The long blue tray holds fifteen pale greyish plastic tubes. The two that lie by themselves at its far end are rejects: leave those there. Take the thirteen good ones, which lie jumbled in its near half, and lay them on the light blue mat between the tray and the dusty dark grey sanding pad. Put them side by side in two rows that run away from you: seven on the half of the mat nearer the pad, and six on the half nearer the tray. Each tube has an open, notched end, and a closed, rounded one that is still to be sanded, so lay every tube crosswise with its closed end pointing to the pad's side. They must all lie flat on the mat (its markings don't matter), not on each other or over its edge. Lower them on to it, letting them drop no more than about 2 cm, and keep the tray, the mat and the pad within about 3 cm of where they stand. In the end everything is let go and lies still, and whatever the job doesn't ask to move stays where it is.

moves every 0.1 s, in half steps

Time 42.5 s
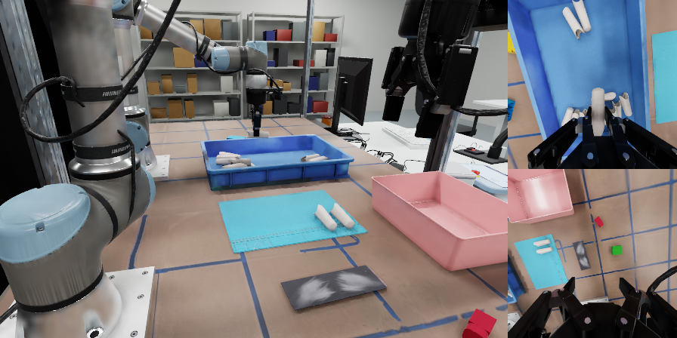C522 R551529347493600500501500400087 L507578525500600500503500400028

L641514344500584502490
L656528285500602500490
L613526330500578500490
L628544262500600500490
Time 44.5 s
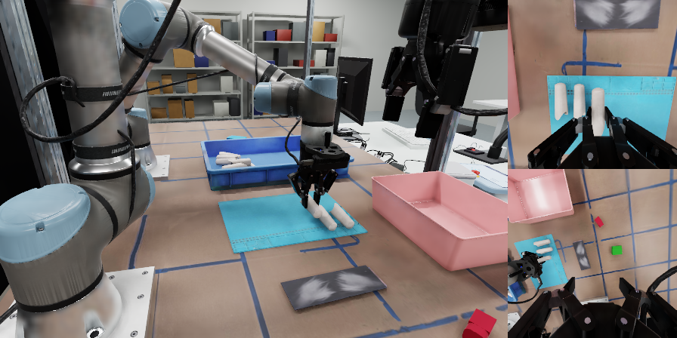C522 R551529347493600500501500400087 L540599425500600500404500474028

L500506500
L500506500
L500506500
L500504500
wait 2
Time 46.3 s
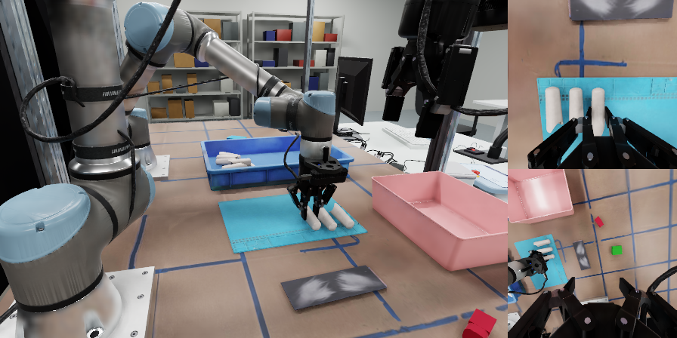C522 R551529347493600500501500400087 L540608424500600499403500475028

L500512502500502500506
L500506502500500500506
hold
hold
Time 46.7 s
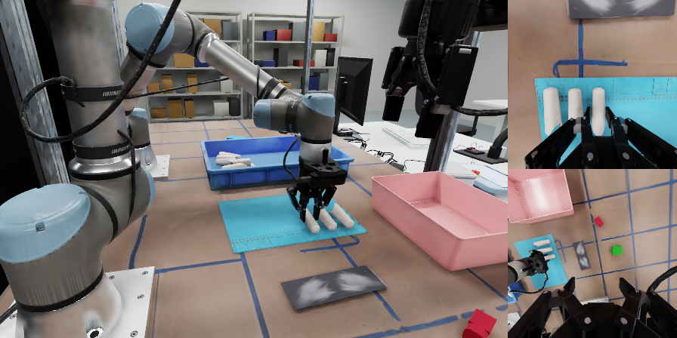C522 R551529347493600500501500400087 L540609424500600499403500476034

hold
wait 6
L500462500
L500424500
L486390518500484500500
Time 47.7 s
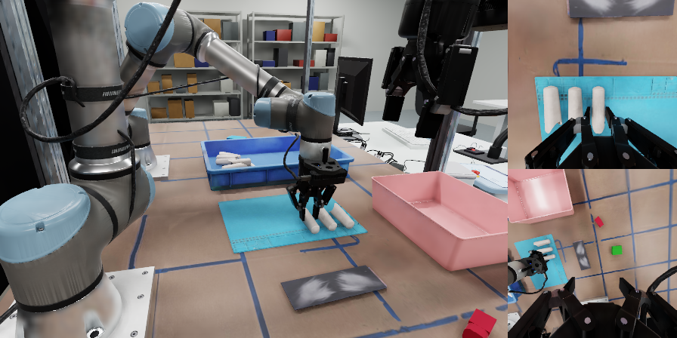C522 R551529347493600500501500400087 L540607425500600499403499475034

L471362535500468498500
L453354559500464498518
L437354575500464500518
L447388563500474500518
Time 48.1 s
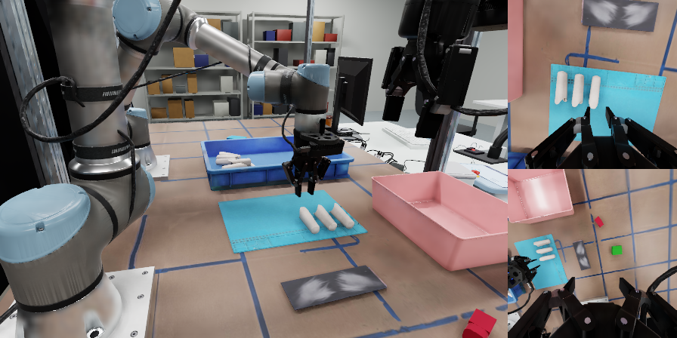C522 R551529347493600500501500400087 L535590431500600499407500463039

L461422545500482500518
L476454528500490500507
L488476514
L494486506
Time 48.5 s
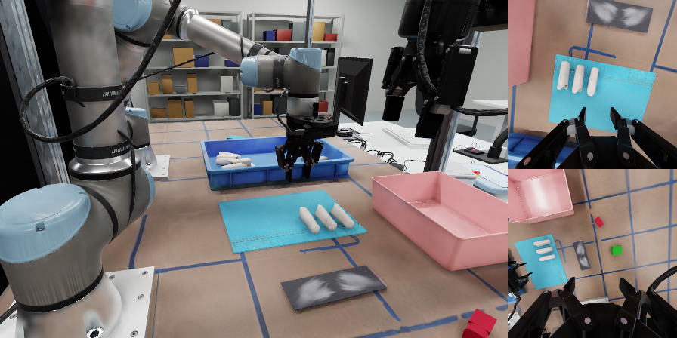C522 R551529347493600500501500400087 L532584435500600499410500457052

L496490502
L498492502
L498494500
L500494500
L500494500
L500494500
L500494500
L500494500
L500494500
L500496500
hold
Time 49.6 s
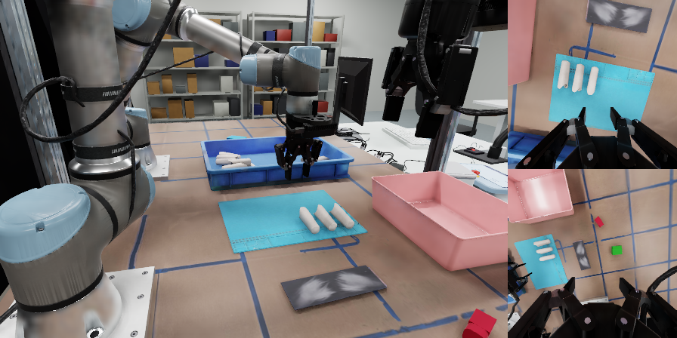C522 R551529347493600500501500400087 L531583435500600499410500457052

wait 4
L498500506500498500500
L494498520500490500500
L483496544502476500500
L471492571504460500500
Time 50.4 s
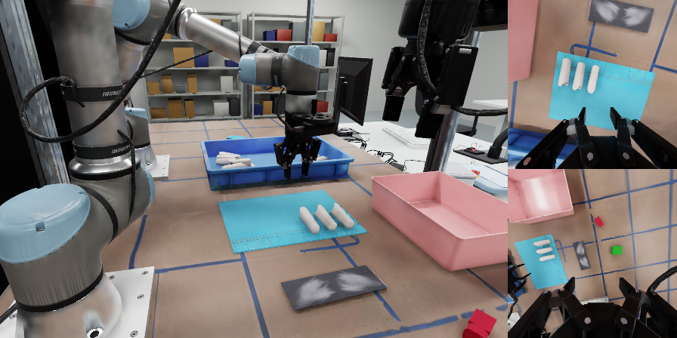C522 R551529347493600500501500400087 L531582437500600499412500453052

L456490601504444500500
L440490627506430500500
L423492647508416500500
L405496662510404500500
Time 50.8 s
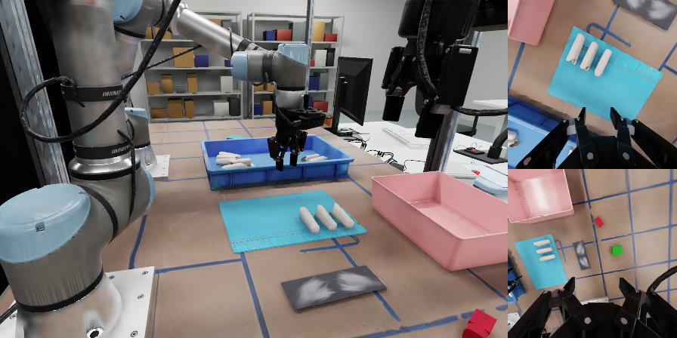C522 R551529347493600500501500400087 L526581449500600501424501435052

L389500670510396500500
L375506674510390498500
L363512672512386498500
L353518665512386496500
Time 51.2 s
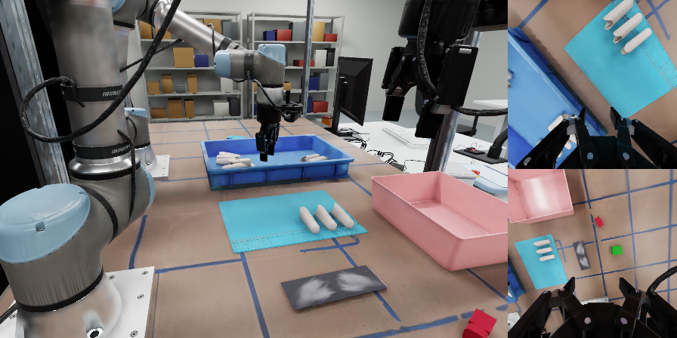C522 R551529347493600500501500400087 L512581469499600505459504409052

L349524653512388496500
L347530639512392496500
L354532623512400496500
L364534606510410496500
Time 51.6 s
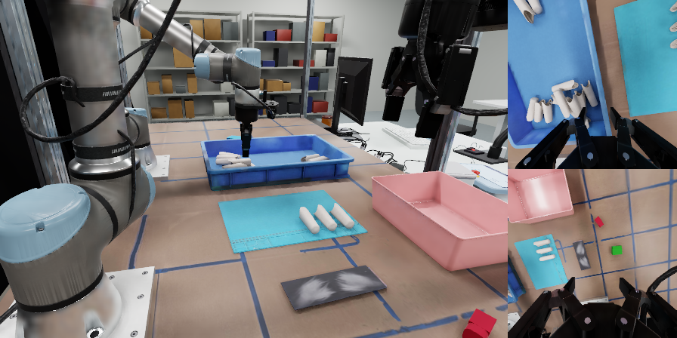C522 R551529347493600500501500400087 L492584489497599510509510401052

L378532588510422496500
L399530568508436498500
L425522547506452498500
L451516529504470498500
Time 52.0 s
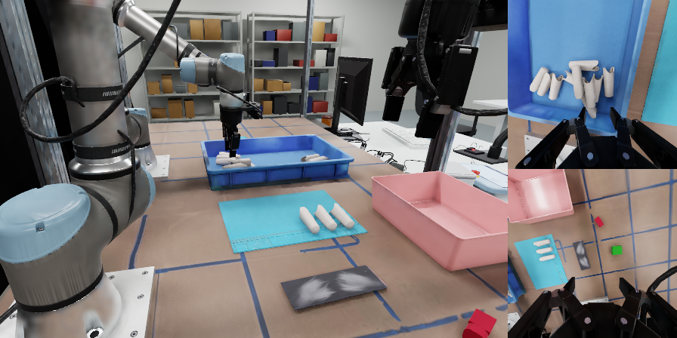C522 R551529347493600500501500400087 L480588498495599512536513408052

L472510515502482500500
L486506508502492500500
L494504504
L498502502
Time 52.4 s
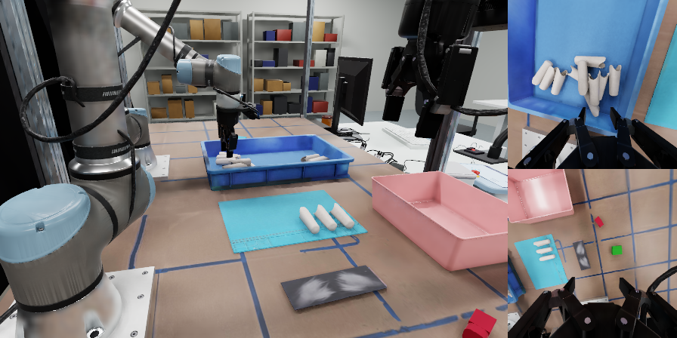C522 R551529347493600500501500400087 L477588500494599513541514410052

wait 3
L498512504494498498500
L496524508488496496500
L494534512482496492500
L494538514480496490500
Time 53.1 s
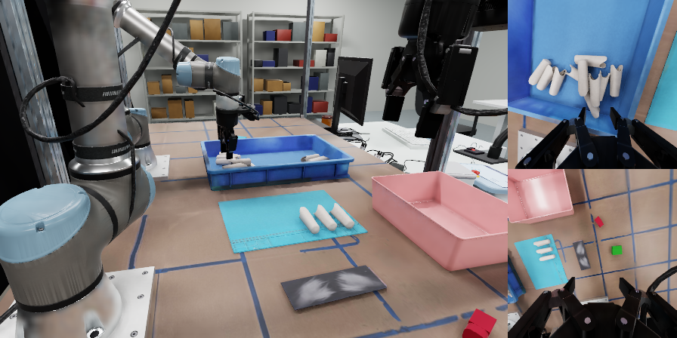C522 R551529347493600500501500400087 L477591501495599509543510410052

L496542516478494490500
L496536514482496490500
L498538510486496494500
L498540506492498496500
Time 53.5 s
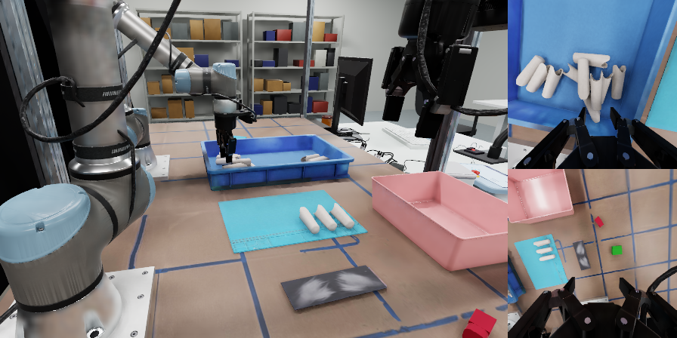C522 R551529347493600500501500400087 L477596502499600502544502410052

L500542502
L498548500
L500550500
L498544500
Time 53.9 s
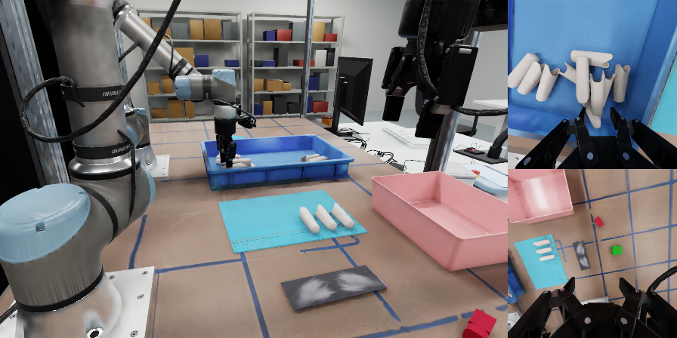C522 R551529347493600500501500400087 L477601503500600501545500411052

L500532500498500500460
L500520500498500500460
L500512500500500500460
L500506500
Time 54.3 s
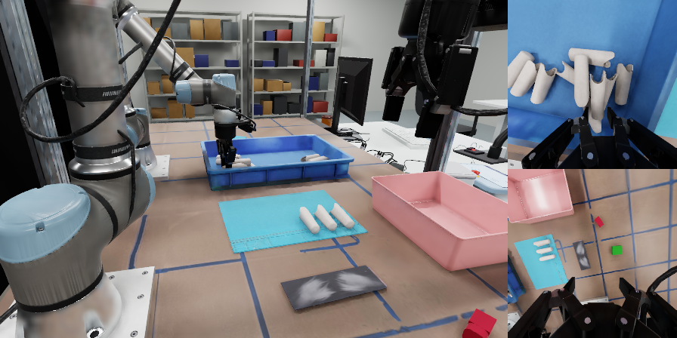C522 R551529347493600500501500400087 L477604503500600500545500411040

L498504500500500500461
L498502500500500500474
L498502498500500500475
L498502498500500500475
L498502498500500500475
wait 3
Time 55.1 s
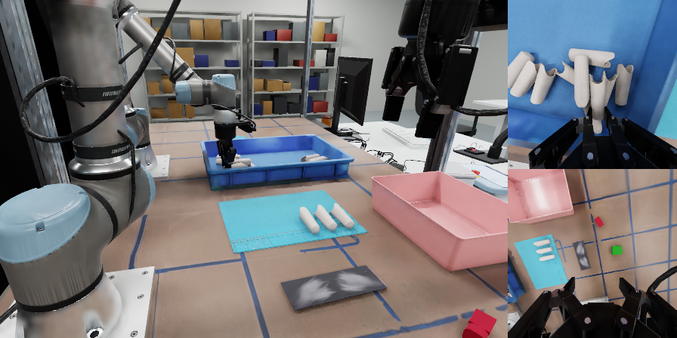C522 R551529347493600500501500400087 L477604503501600500545500411025

hold
L498466500
L498432500
L498410500
L500398500
L508404486500484500490
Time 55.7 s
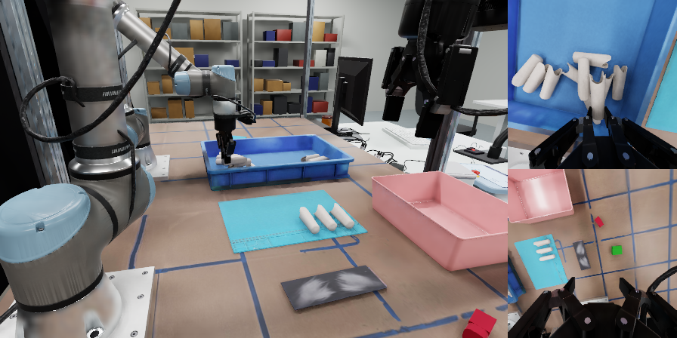C522 R551529347493600500501500400087 L476595503500600500545500411025

L516412474500468500490
L525418462500454500490
L529420455500444500490
L523440462500454500490
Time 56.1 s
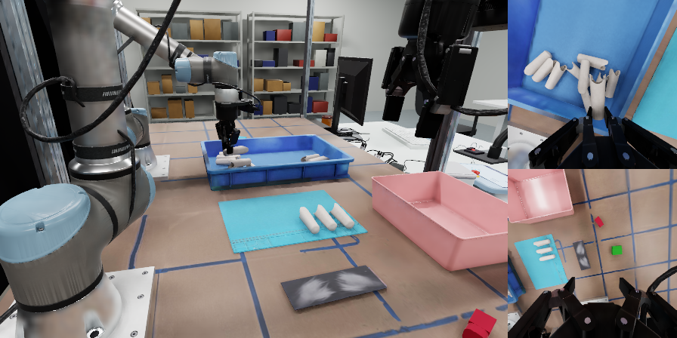C522 R551529347493600500501500400087 L478586500500600500557500418025

L516458474498468500490
L510476484498482500490
L504486492498492500490
L502492494
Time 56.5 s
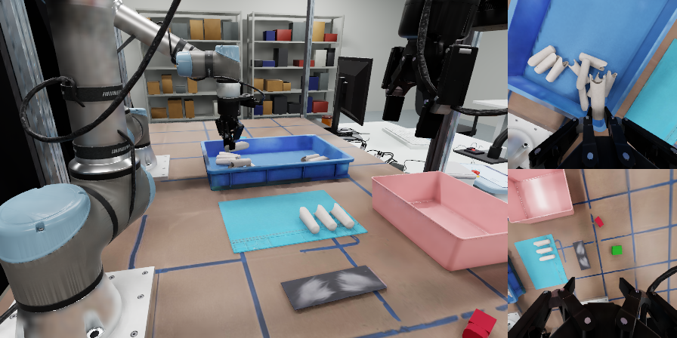C522 R551529347493600500501500400087 L480582497500600500567500426025

L502496496
L502496498
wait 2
L504498498500498500490
L512496492500494500490
L524492484502490500490
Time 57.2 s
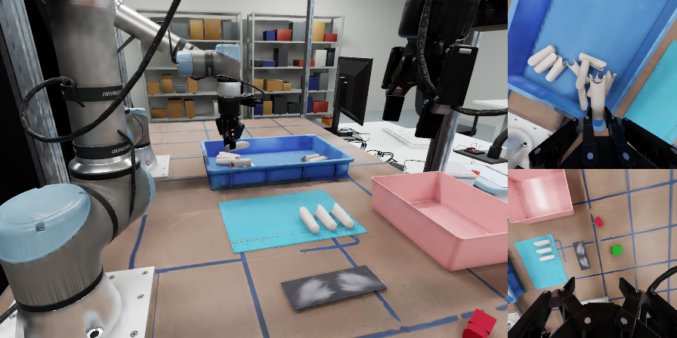C522 R551529347493600500501500400087 L481581497500600500568500426025

L540490475502484500490
L557486463502476502490
L573486451502470502490
L589486436502464502490
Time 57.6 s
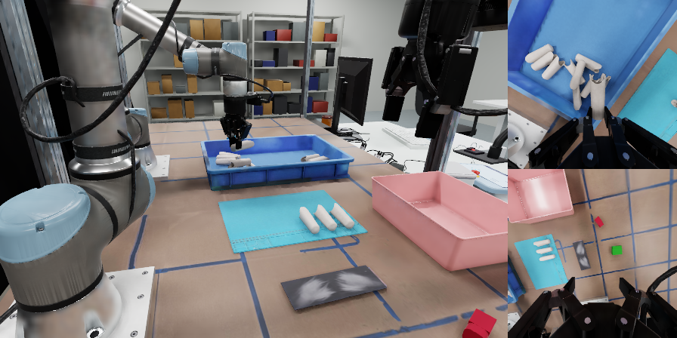C522 R551529347493600500501500400087 L487580492499600501574501433025

L601488422504458502490
L612492406504454502490
L618498390504450502490
L622504376504446500490
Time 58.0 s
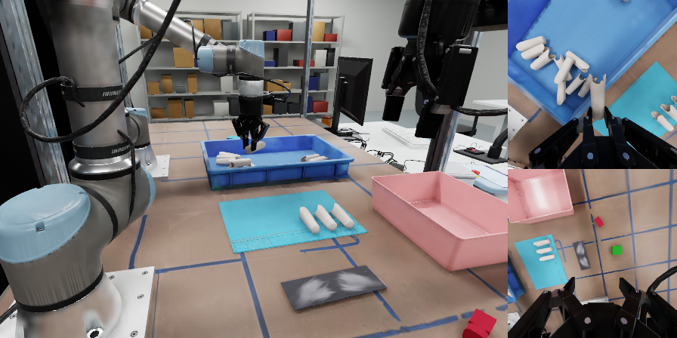C522 R551529347493600500501500400087 L498578484499600502584502446025

L623512360506444500490
L619522348506442500490
L613532336506440500490
L603542326506440500490
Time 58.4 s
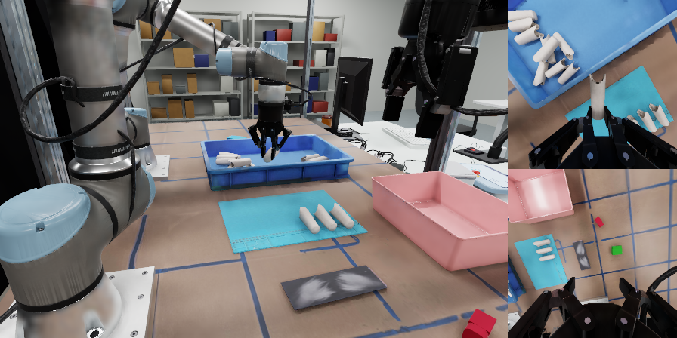C522 R551529347493600500501500400087 L515580465498600504595503470025

L593550320506440498490
L581558315506442498490
L569562317506444498490
L555566321506446496490
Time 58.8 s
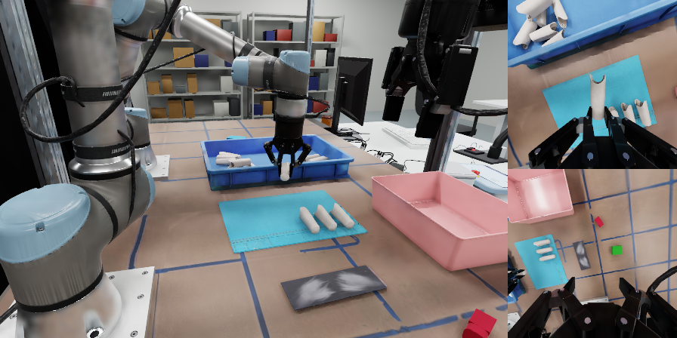C522 R551529347493600500501500400087 L525586443497600506600503494025

L543568331506450496490
L533566343506456496490
L523562360506460496490
L514556380504466498490
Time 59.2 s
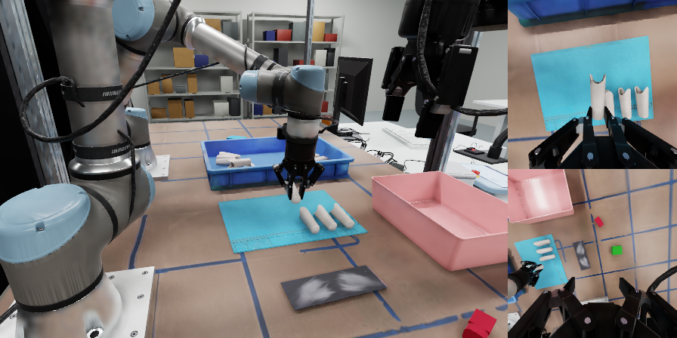C522 R551529347493600500501500400087 L530594424498600508599501514025

L508546402504474498490
L503536430502480498490
L503524454502488500490
L500514474500494500490
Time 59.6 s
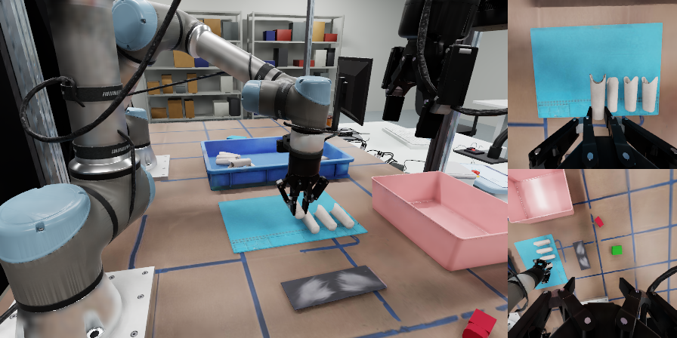C522 R551529347493600500501500400087 L531598415498600508597500523025

L500508486
L500504494
L498504496
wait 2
L500514498
L500526500502498500490
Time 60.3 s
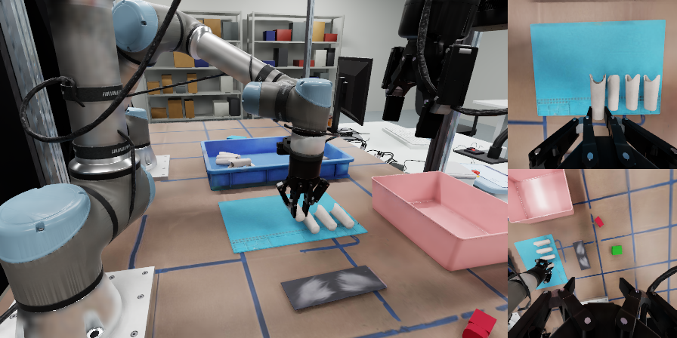C522 R551529347493600500501500400087 L531599413498600508597500523025

L500536500
L498544500
L498548502502496500490
L498550502
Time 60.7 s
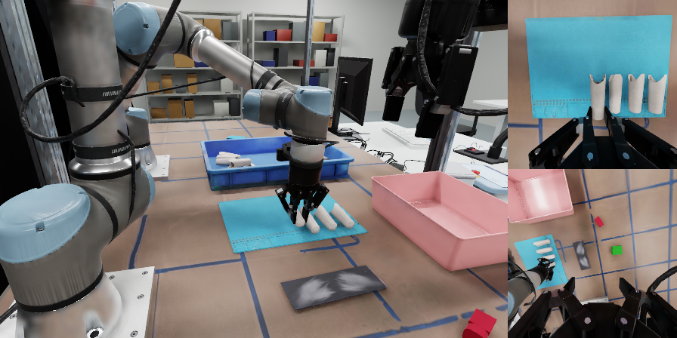C522 R551529347493600500501500400087 L531604413498600509597500525025

L498548502
L498536502502498500514
L498524502502498500506
L498514502502500500506
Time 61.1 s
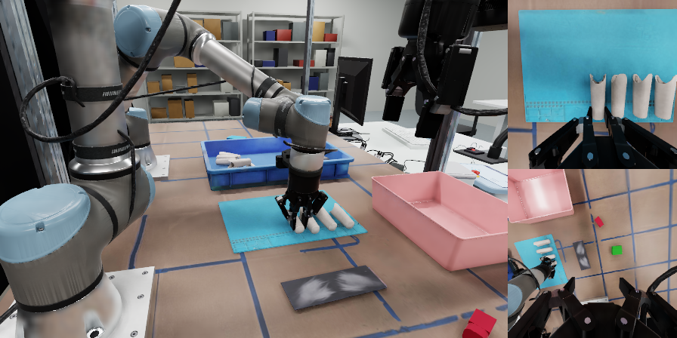C522 R551529347493600500501500400087 L531608413498600509597500526026

L500508500502500500506
L500506500
L500504500
hold
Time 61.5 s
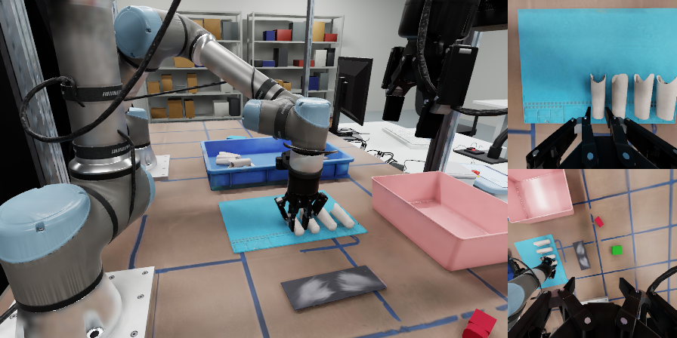C522 R551529347493600500501500400087 L531609413498599510597500525031

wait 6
L500462500
L500424500
L490390524498516500500
L481364546498532500500
L469356571498546500521
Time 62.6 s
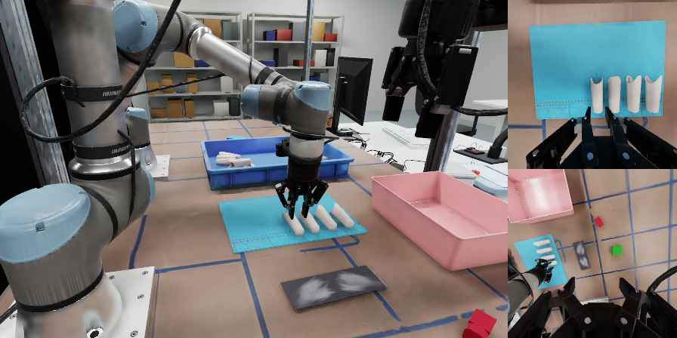C522 R551529347493600500501500400087 L530598415498599510598500520031

L458356593500556500521
L465390577500546500521
L475424556500532500521
L485456534500518500510
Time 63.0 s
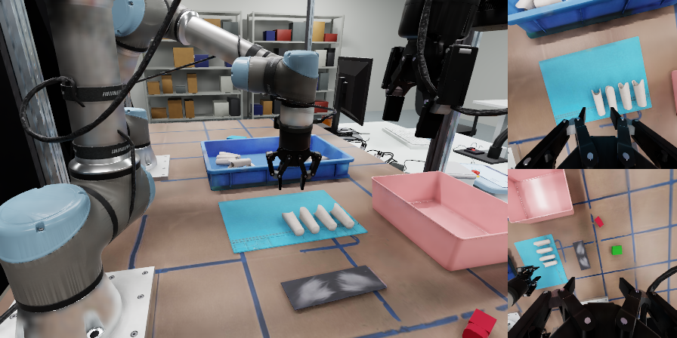C522 R551529347493600500501500400087 L526585424500599510600500501052

L492478518500510500500
L496488510
L498494506
L500496504
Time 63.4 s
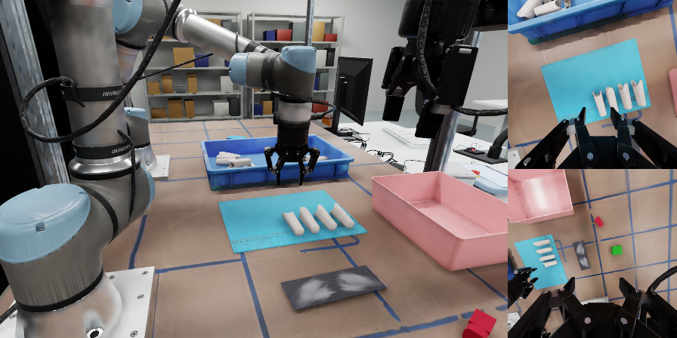C522 R551529347493600500501500400087 L525583425500599510600500498052

L500496504
L500496504
L500496502
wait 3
L502498504
L502496516500502500500
L503496534498508500500
L503494556498514502500
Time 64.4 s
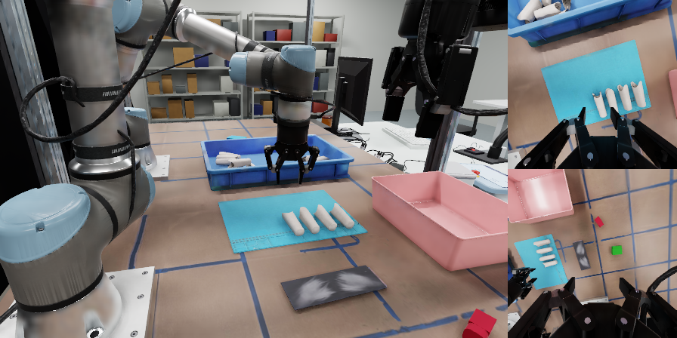C522 R551529347493600500501500400087 L525583428500599510600500496052

L503492580498520502500
L500492602496526504500
L496490622496532504500
L489492640496536506500
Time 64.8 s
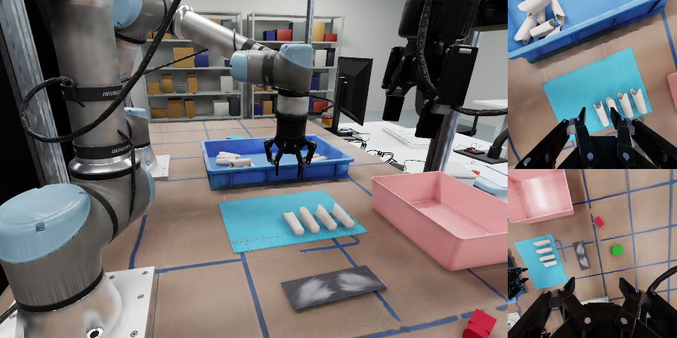C522 R551529347493600500501500400087 L525582439499600509599502486052

L483492656496540506500
L473494668496544506500
L463496675494548504500
L453500679494552504500
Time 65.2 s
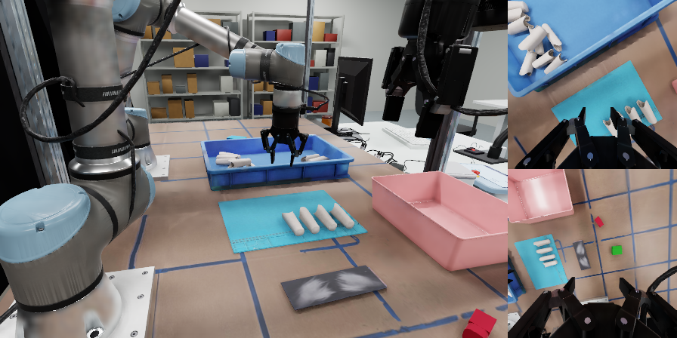C522 R551529347493600500501500400087 L523581456498600508596504471052

L443502679494554504500
L433506677494556504500
L423510673494556504500
L413514664492556502500
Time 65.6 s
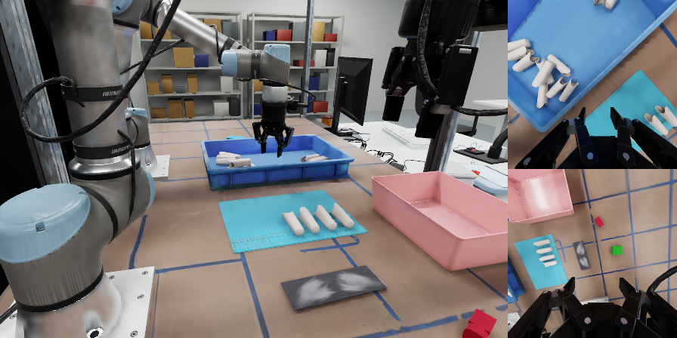C522 R551529347493600500501500400087 L515581480498600505585504448052

L407518654492556502500
L401522642492554500500
L400526630494552500500
L400528616494550500500
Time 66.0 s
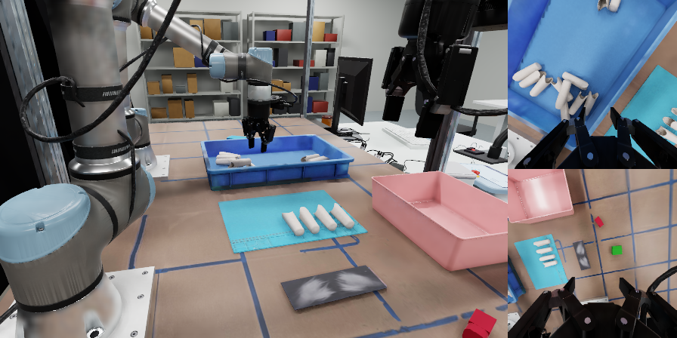C522 R551529347493600500501500400087 L505583496498600503573503432052

L402528602496548498500
L406528588496544498500
L415528574496540498500
L423526563496536498500
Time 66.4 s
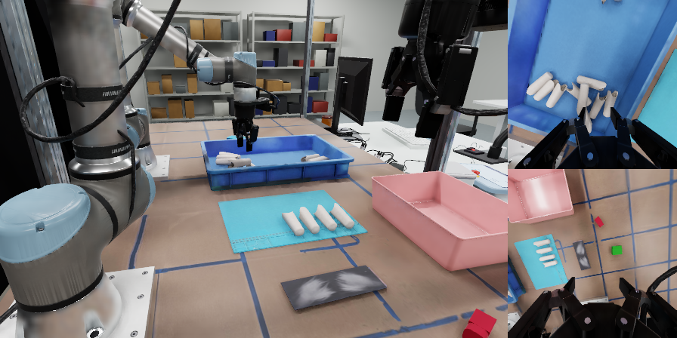C522 R551529347493600500501500400087 L492587509499600501557501418052

L435524549498530498500
L447520537498524498500
L462516525498518500500
L476510516500510500500
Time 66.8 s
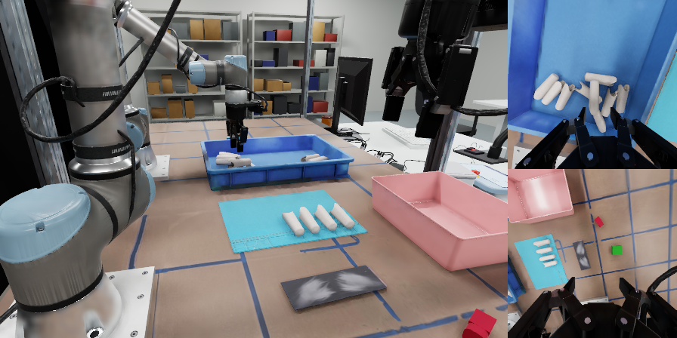C522 R551529347493600500501500400087 L486589514500600500548500412052

L486506510500506500500
L494502506
L498502502
hold
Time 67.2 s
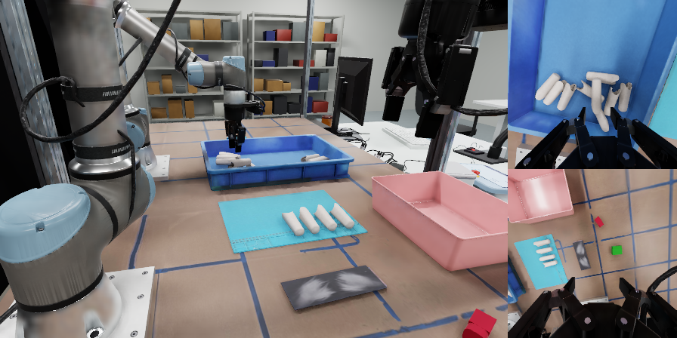C522 R551529347493600500501500400087 L484590515500600500546500411052

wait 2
L500512500
L500524500
L498536500
L498544500
